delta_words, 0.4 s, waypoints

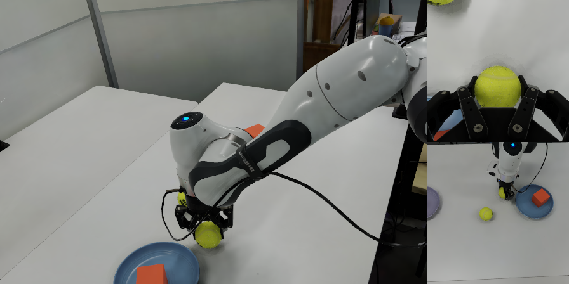R -78 732 691, 4 100 2, 100 -3 -9, 67. Camera 760, -5 55 84, 100 9 0

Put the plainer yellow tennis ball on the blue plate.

R left 10 up 27 near 8 tipnear 1 tipleft 2 close 40
